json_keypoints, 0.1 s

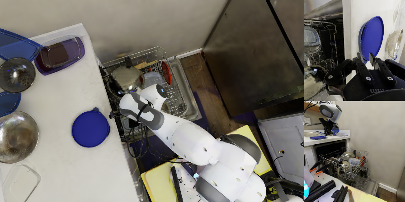R 475 353 61, 8 73 -68, 6 68 73, 28. Camera 276 224 1160, 17 -8 -98, -41 -91 0
{"arm": {"points": [465.2, 265.1, 142.4, 473.7, 336.2, 43.2, 476.6, 368.9, 78.6]}}

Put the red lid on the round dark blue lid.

{"arm": {"points": [464.5, 230.2, 146.2, 469.5, 296.5, 43.4, 472.6, 330.9, 77.1]}}
